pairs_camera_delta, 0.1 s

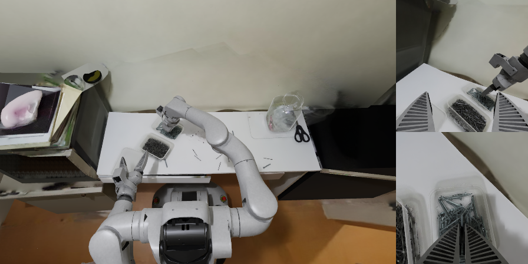R -178 -26 1409, -18 21 96, 67 -69 27, 6. L -311 118 1140, -4 -66 75, 95 -26 -18, 119. Camera 1258, 1 -49 -87

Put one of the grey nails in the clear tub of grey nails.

R: position x=+1 y=+1 z=+2 rotation rx=+0.0 ry=+0.2 rz=-0.2 grip=-6 | L: grip=-1
